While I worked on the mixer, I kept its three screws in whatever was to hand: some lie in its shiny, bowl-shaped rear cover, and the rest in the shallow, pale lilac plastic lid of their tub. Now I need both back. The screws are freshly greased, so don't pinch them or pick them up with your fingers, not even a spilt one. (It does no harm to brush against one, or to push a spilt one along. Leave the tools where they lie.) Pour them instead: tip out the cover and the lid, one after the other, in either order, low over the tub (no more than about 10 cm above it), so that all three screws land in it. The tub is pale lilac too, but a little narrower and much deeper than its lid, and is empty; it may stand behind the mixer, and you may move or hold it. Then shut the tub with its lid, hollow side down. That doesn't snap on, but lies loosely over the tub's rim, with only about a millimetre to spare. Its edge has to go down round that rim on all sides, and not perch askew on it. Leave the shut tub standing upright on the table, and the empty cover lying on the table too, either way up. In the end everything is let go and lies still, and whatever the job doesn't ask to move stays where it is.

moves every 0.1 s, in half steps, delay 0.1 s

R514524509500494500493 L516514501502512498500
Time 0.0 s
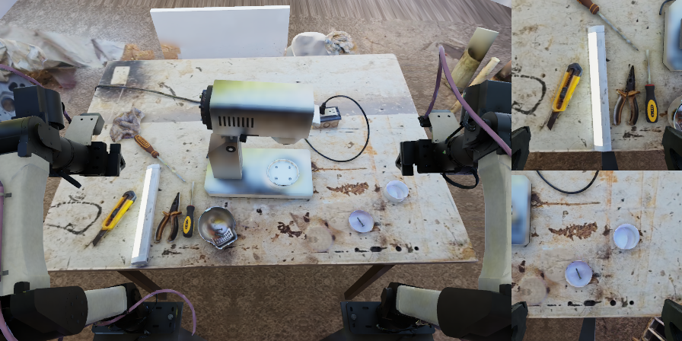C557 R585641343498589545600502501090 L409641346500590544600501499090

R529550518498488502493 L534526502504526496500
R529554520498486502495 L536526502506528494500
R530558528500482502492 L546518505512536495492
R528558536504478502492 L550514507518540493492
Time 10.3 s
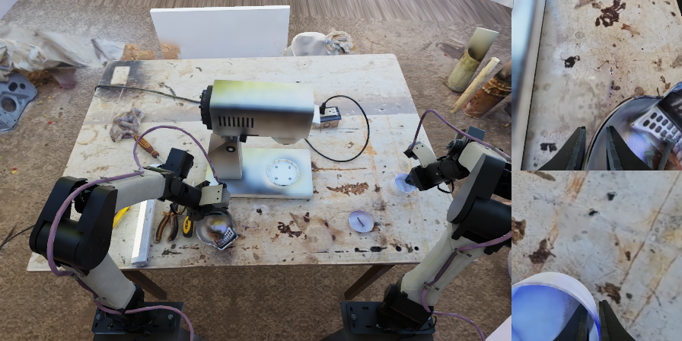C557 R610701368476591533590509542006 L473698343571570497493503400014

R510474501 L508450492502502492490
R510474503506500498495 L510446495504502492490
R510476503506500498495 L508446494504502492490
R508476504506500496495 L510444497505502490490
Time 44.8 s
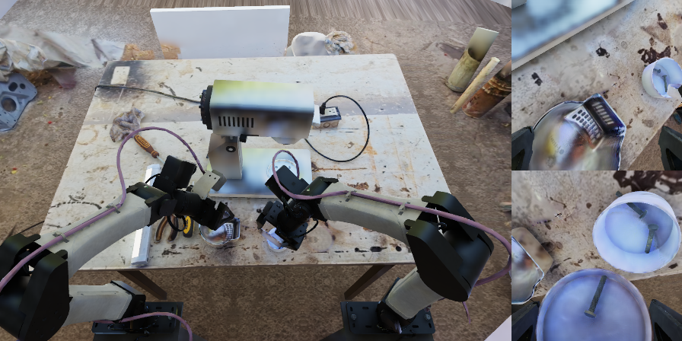C557 R503695323458591497578534448072 L471687340556579524572468438086

R499520482467498522490
R497518484469498522490 L516502493495490490500
R497516484469498524490 L533504484491478479500
R497514482469498524490 L545506477486468471500
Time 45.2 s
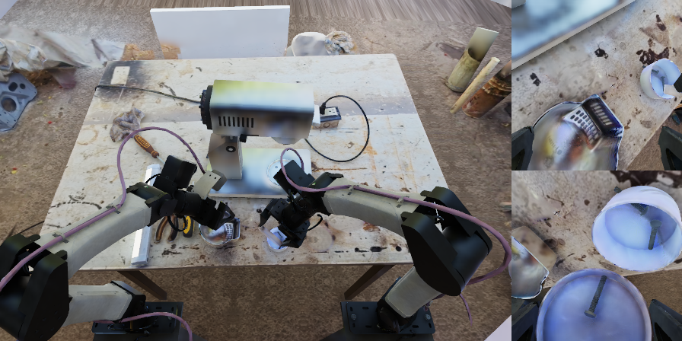C557 R504696324450586489573536442072 L473687339557578524572466439086

R497514484469498524490 L548512475482462467500
R497512484468498526490 L545512483482456467500
R499512482468498526490 L547510491484452465500
R499510482468500526490 L544506494484450465500
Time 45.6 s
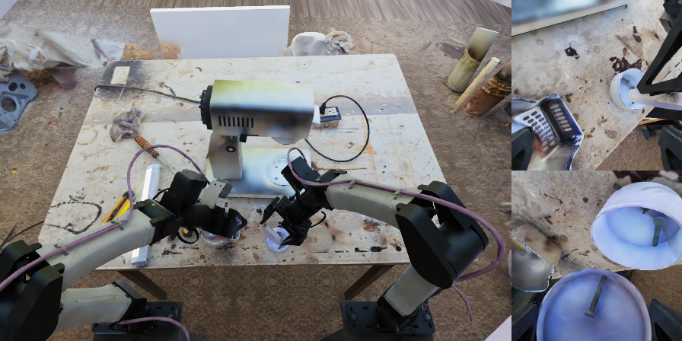C557 R504696325442580483568536437072 L481688332565572525573451453086

R499508484470500528490 L544502498486448463500
R499508484470500528490 L544498502486448463500
R499506484470500530490 L544498500486446463500
R499506484470500530490 L544498504486446463500
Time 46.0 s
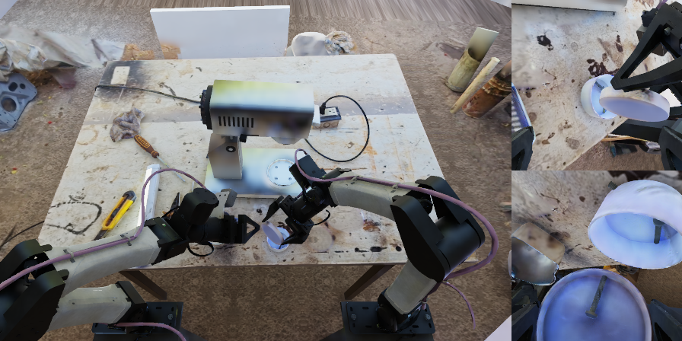C557 R505696326434572478563536431072 L489689327570564531571436471086

R501504482468500530490 L542504504484444463500
R501500482468500530490 L536510506484446465500
R501496480470500528490 L528510508486448467500
R499494478475498525490 L517506513489454473500
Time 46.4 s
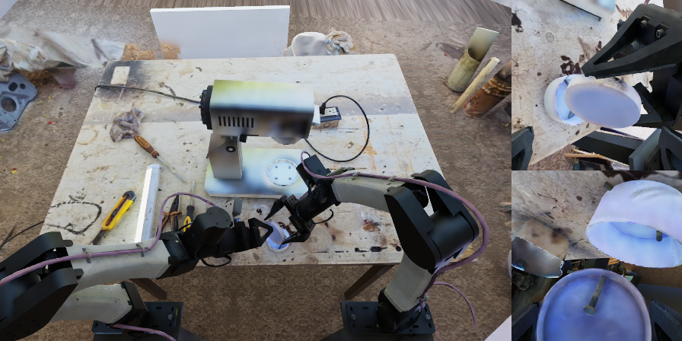C557 R506696327427563474557535425072 L498690323573556539564424490086

R499496480477498523490 L511504515491458475500
R501498482479498521490 L507504514493462480500
R503502484479500519490 L503510512495468484500
R503500484481500517490 L499514512497472488500
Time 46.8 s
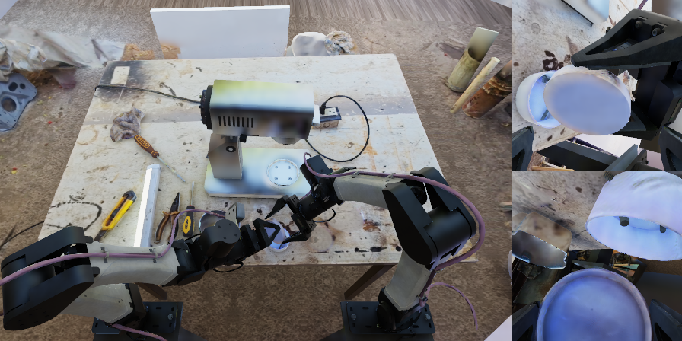C557 R506695327423557471554534423072 L503689322573550546555417504086

R503500482481500515490 L497514512497474490500
R505502484479502517490 L497514510497476490500
R507502484475502521490 L498514508496476492500
R507504484475502519490 L495514510498478494500
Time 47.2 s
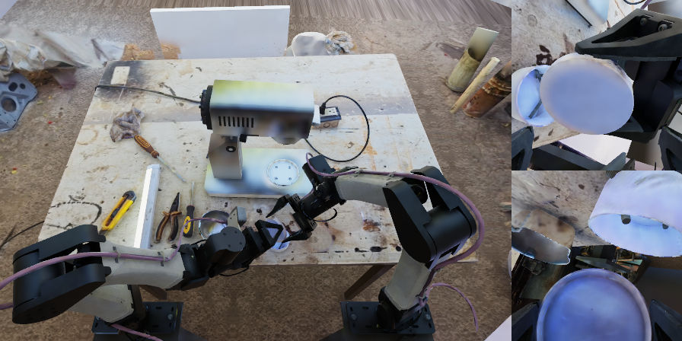C557 R507695327421554471552534421072 L505689321572547551550414510086

R503502482479500517490 L491512512500482496500
R499500480483498515490 L489510515502486498500
R499500480485498513490 L489508517502488500500
R499502482487498511490 L489510513502490500500
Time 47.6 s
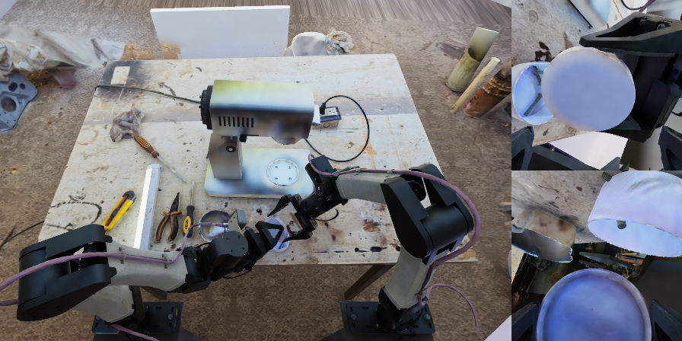C557 R507695328419551470550532419072 L506689321571546553547413514086

R501502482487498511490 L489512513504490502500
R501502484487498509490 L489512511504492502500
R499498490491500510490 L490510507
R498494494496500506490 L492506504
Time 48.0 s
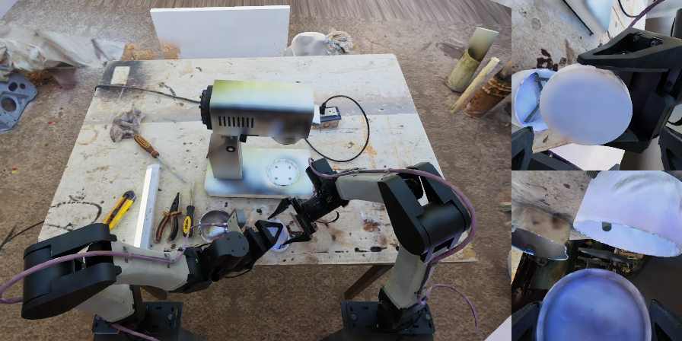C557 R507696326418547468549530418072 L505690322569545556546412514086

R498494496 L494506500
R498496502 L496506498
L498504498
L498504498
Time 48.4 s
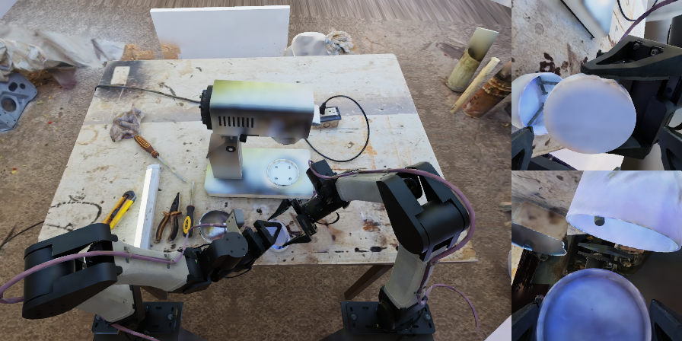C557 R507695325417544467549530418072 L505690323569545557546412514086

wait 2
R494490504
R486482503502504498490
R480478501
R478476499
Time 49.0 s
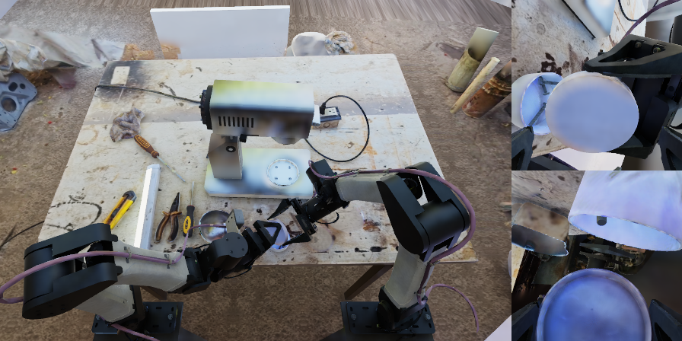C557 R507695326416544468548529417072 L504690323568545557546412514086

R484482495
R489492489
R491494487502500498490
R489494483
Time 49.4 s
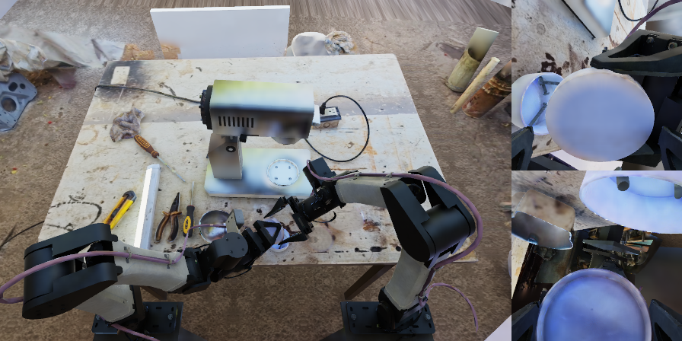C557 R504692325416544468547529417072 L504690323568545557546413514086

R491492489
R492494492504498498490
R494494492
R496496492
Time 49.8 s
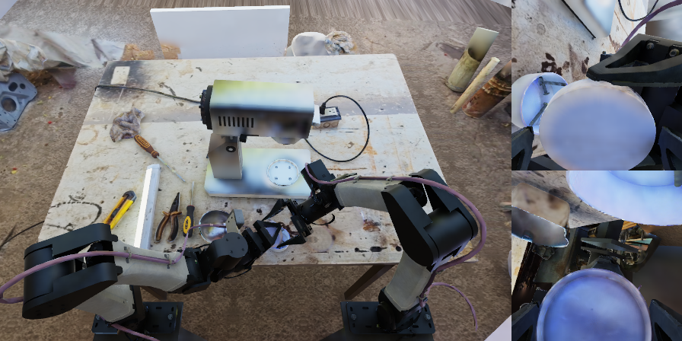C557 R503692323416543467547529417072 L504690323568545557546413514086

R496496494
R498496496
R498498498
R498498498
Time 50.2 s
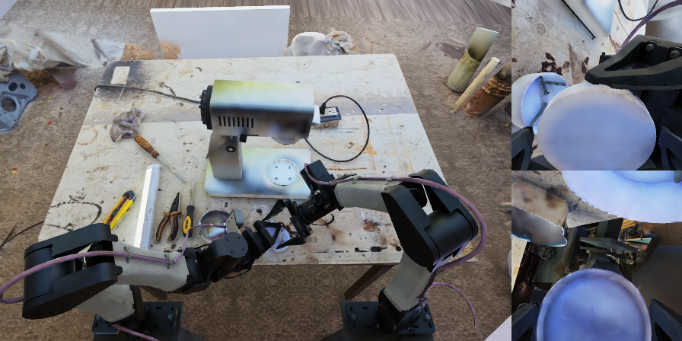C557 R503691323416543467548529417072 L504691323568545557546413514086

R498496498
hold
hold
hold
R502504500
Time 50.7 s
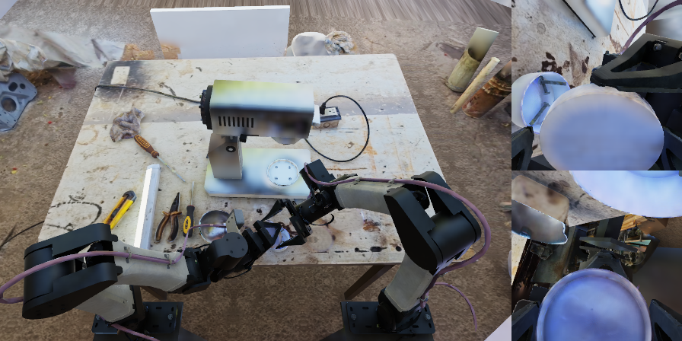C557 R503691322416544467548530418072 L504691323569546557547413514086

hold
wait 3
R500502498
R502504496
R502504498 L500500500500500500478
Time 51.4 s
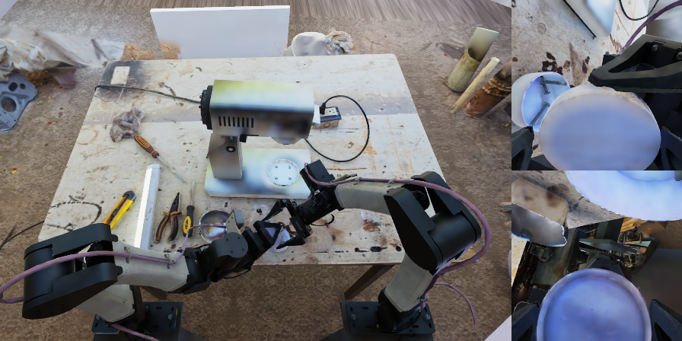C557 R503691322417545468548530418072 L504691323568546557547413514086

L500500500500500500478
L500500500500500500488
L500500500500500500493
L500500500500500500493
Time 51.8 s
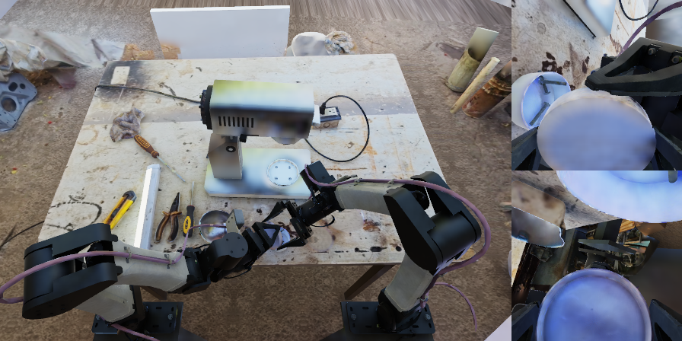C557 R503692322417545467548529417072 L504691323569546557547413514072

L500500500500500500493
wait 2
R500500502500500500519
R500500502500500500519
R500500500500500500514
hold
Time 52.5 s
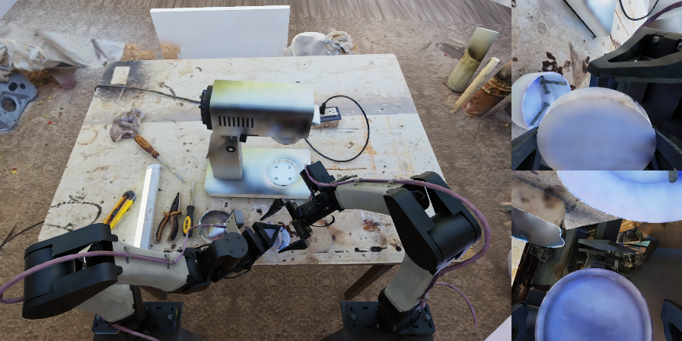C557 R503692322417545468548529417089 L504691323568546557547413514072

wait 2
R526488507500502500500
R553476513500504500500
R553474513
R562464503500510502500 L502504502492500508490
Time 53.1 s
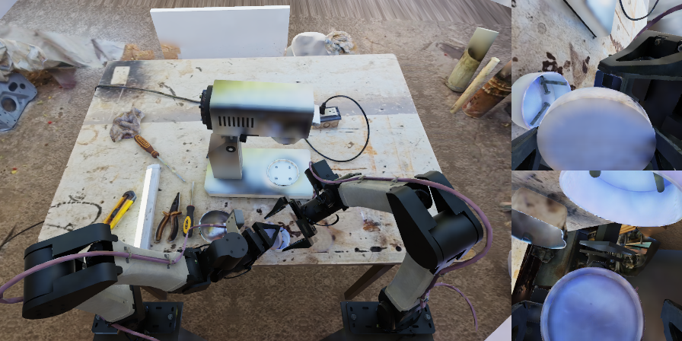C557 R507691324416546470546529416089 L504691323568546557547413514072

R567462488500514502500 L504508502483498515490
R575462482498518502500 L508508504477498519490
R583468479496522502500 L510500507475496519490
R584474475492522502500 L504504506473496521490
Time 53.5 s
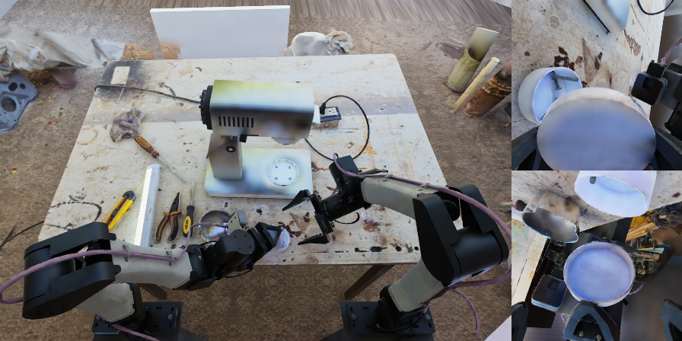C557 R518686326414546480538533413089 L505693322565555553554418519072

R584476469492524502500 L498510502471496522490
R558480471492516502500 L496508500477496519490
R556478469492514504500 L496512500477496521490
R556480471492514504500 L496516500477496523490
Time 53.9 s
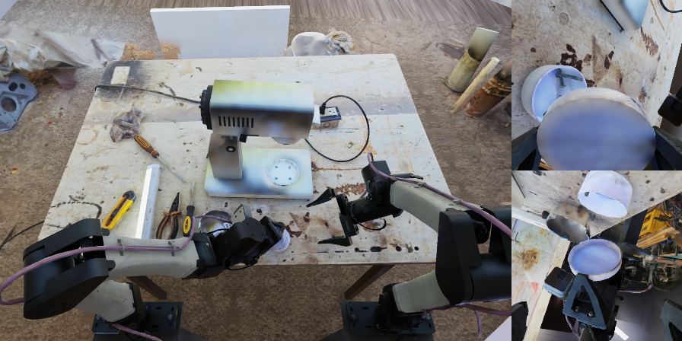C557 R531682325412546493525533409089 L506693323559566547561426528072

R562480471492518504500 L498516504475496521490
R550480471492514502500 L496514502477496519490
R536482468492510502500 L494516502475494523490
R528488470492506502500 L496516500475494525490
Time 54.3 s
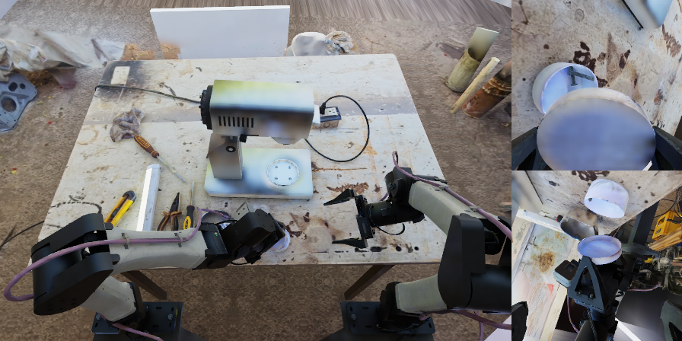C557 R540679325411545502515534407089 L506695323552576540567435536072

R526490473492506502500 L498514502475494523490
R517494475492502502500 L494512500479494519490
R509494476492500500500 L490518499473494524490
R501496480492498500500 L492520500466494530490
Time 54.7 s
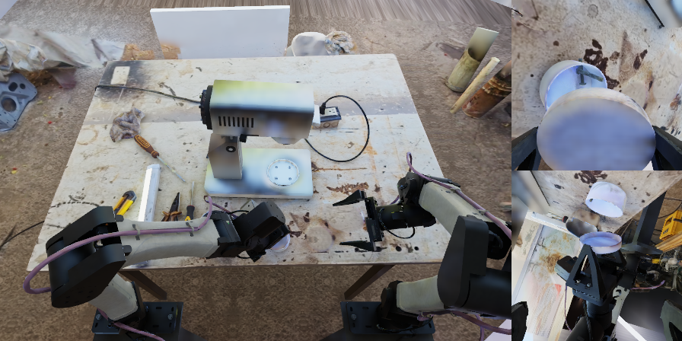C557 R545678323411545506510534406089 L507696324543584533573446542072

R499498484492498500500 L494514502472494526490
R499498486492500500500 L490516497470494528490
R499498486492500500500 L482520491466494532490
R499498488494500500500 L486520493468494530490
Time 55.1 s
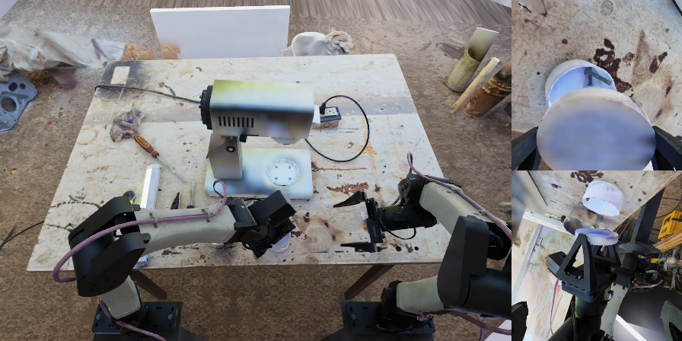C557 R545678322411545505511533406089 L509698325533592522578460549072

R501498490 L482516493472494526490
R500500494 L477510489481496521490
L479506489487496515490
L484502493491496510490
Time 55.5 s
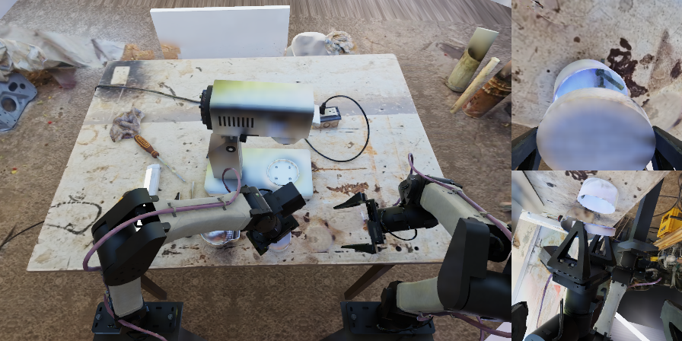C557 R545677321411545504511531406089 L509700325523596513581474553072

L488502497494494506490
L492500500496494504490
L494500502496494504490
L496500502498496504490
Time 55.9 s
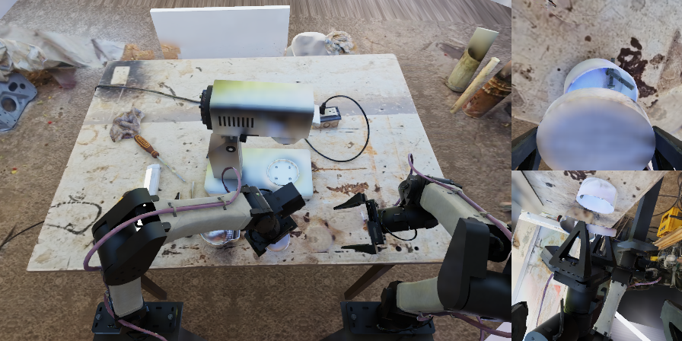C557 R545677321411545504511530405089 L507700324521597511581476554072

hold
hold
hold
hold
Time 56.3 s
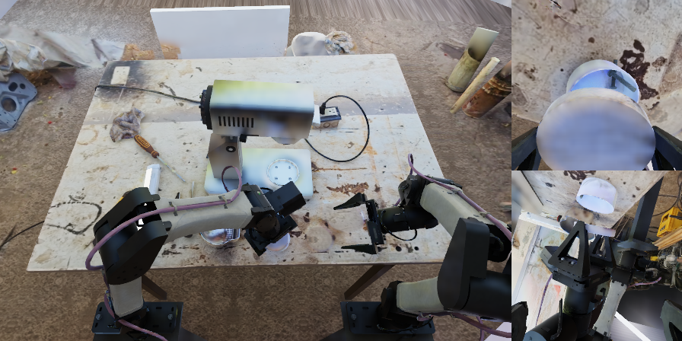C557 R545677321411545504511530405089 L507700324520597510581478555072

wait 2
L504510508
L505520514
L507528514
L509530513
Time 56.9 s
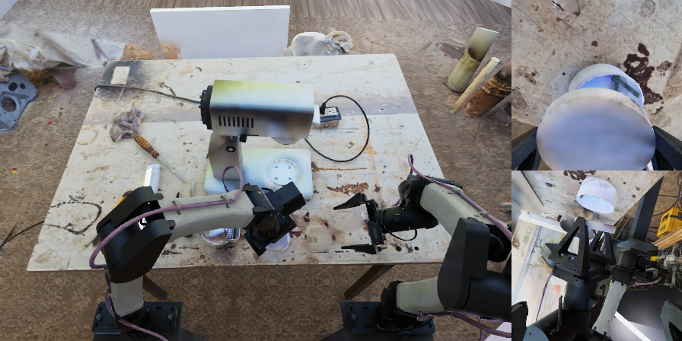C557 R545677321411545504511530405089 L507702324518598509580480556072

L512524509
L510520505
L508516504
L508514504
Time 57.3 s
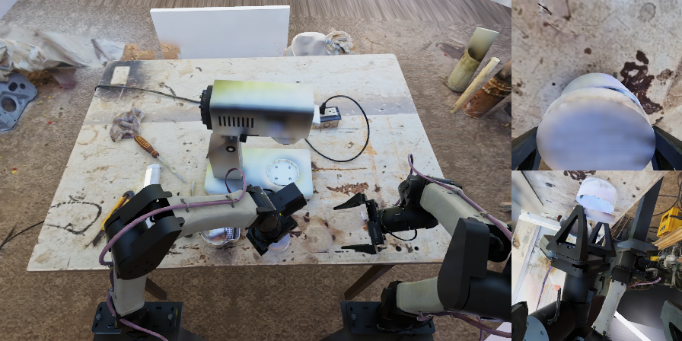C557 R545677321411545504511530405089 L508705326519598510580478556072

L510512505
L514510507
L516504509498502504490
L514502507493502512490
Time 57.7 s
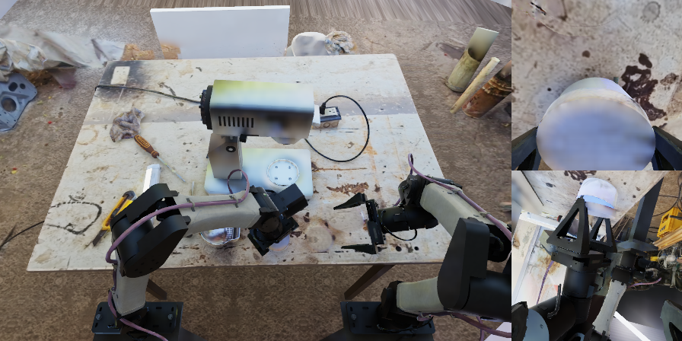C557 R545677321411545504511531405089 L509708326518598509580480556072

L508506504489502521490
L496512498484502529490
L486518491480502537490
L477522487478502541490
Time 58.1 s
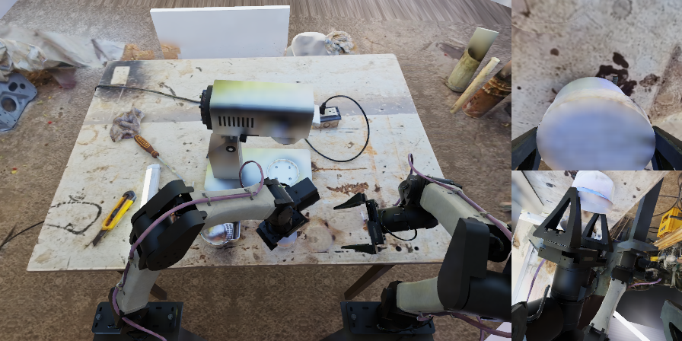C557 R545677321411545504511531405089 L514708329512599506581487557072

L473516484482514531490
L469510480489526521490
L467504480493536514490
L475504485493542510490
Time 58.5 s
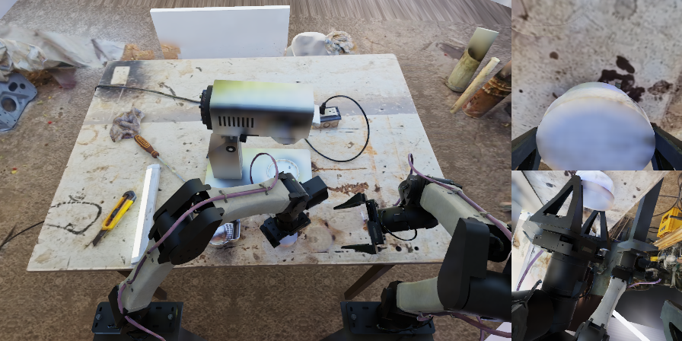C557 R545677321411545504511531405089 L514710329501600499585500553072

L479504487496534508490
L481504487496522508490
L483504487496514506490
L483504489496508506490
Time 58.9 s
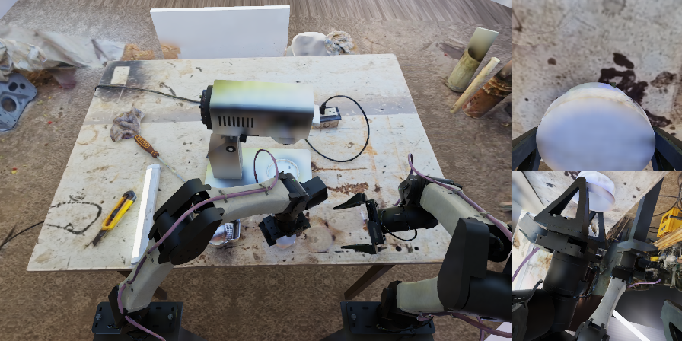C557 R545677321411545504511531405089 L513710329499600499591501541072

L483504489496506506490
L483504487496506506490
L485504489496504506490
L487502489498502506490
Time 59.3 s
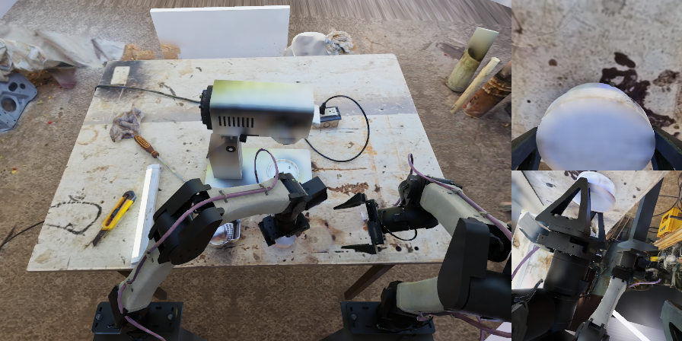C557 R545677321411545504511531405089 L513710328499600499592502539072

L487502489
L488502491498500504519
L492500496498500504519
L498498498498500504514
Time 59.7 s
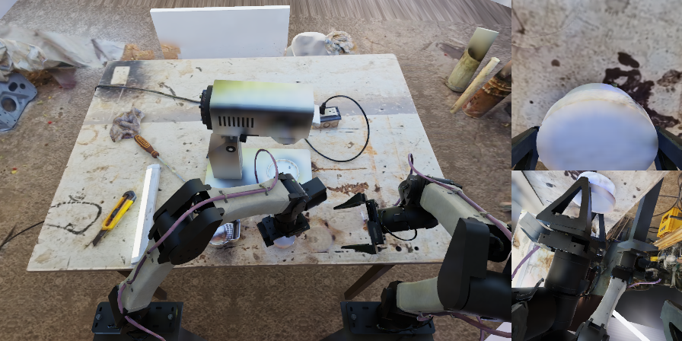C557 R545677321411545504511531405089 L511711328497600497592504538082

L516490509
L521480513
L525470515504500494500
L525458515504500494500
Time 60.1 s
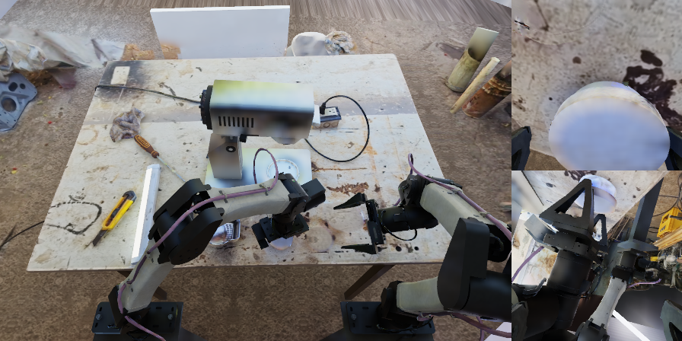C557 R545677321411545504511531405089 L509710327494600496592508538089

L523450513504500494500
L515436511504500494500
L507424510504500494500
L486412507504500492500
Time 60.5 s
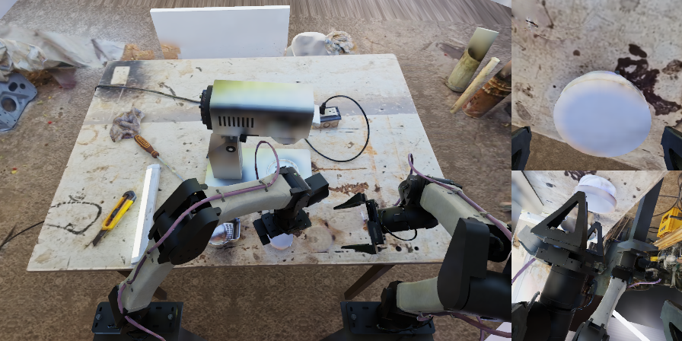C557 R545677321411545504511531405089 L510704327493600495592509538089

L470396506507498490500
L452386503507498488500
L438390501507498488500
L448418501504500492500
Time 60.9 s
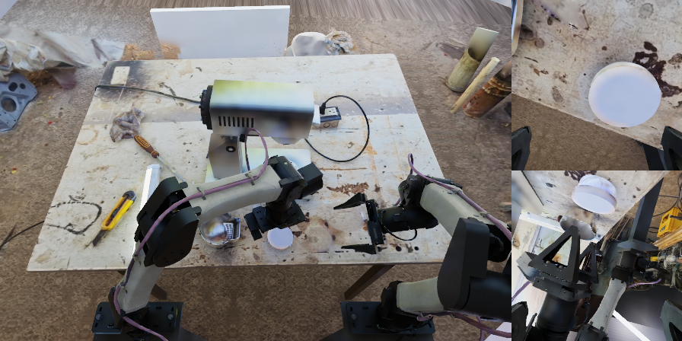C557 R545677321411545504511531405089 L503692326493600495592508538089

L462440502504500494500
L488464505504500494500
L500478506504500492500
L508480508507500490500
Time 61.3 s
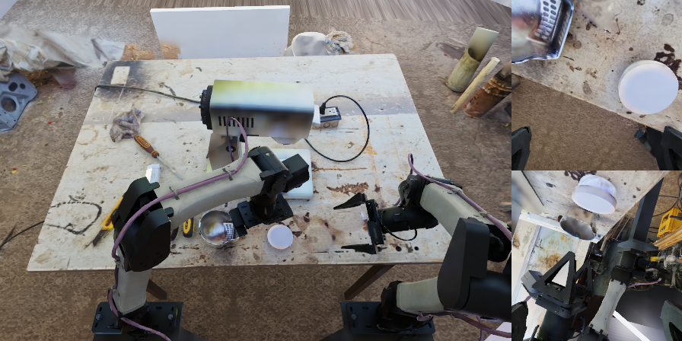C557 R545677321411545504511531405089 L496685325493600494592509538089

L509480511507500490500
L513476513509500488500
L515476513509500488500
L515478513507498488500
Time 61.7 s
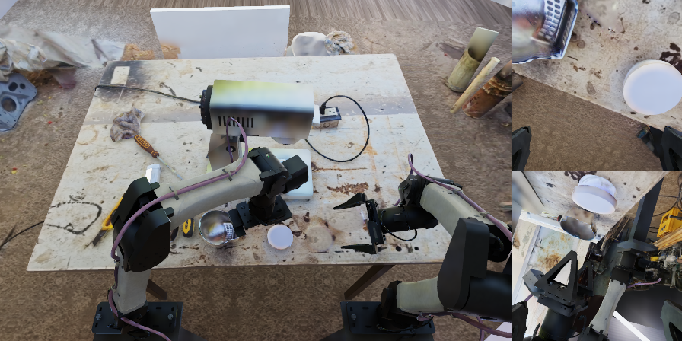C557 R545677321411545504511531405089 L495685325492600494592509537089

L513484513507498490500
L511492511504498494500
L512494509
L508496504
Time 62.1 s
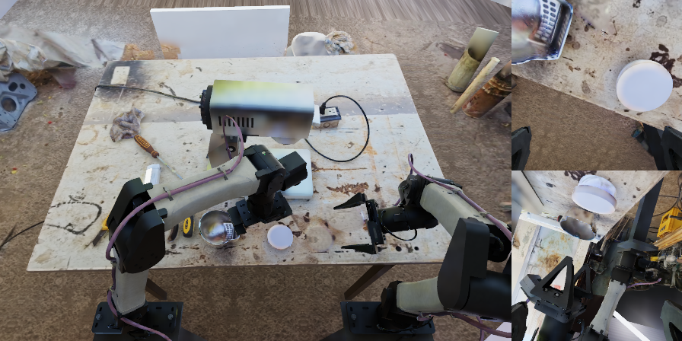C557 R545677321411545504511531405089 L496683326496600496592505538089

L504500502
L500504500
L500504500
L498504500
L498504500
L498504498
L498504500
L498504500
L498504500
L498504500
L498504500
hold
L500504498
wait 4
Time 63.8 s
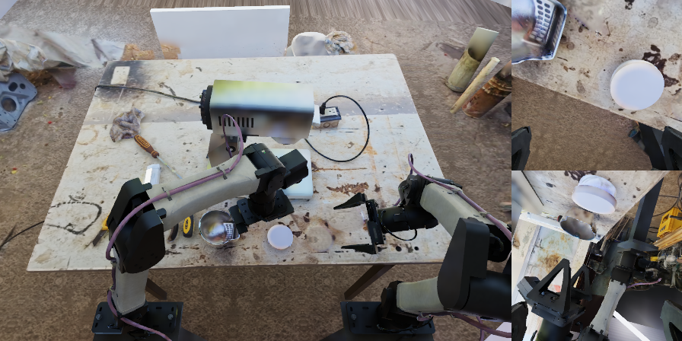C557 R545677321411545504511531405089 L497682326497600497592504539089

hold
hold
hold
hold
hold
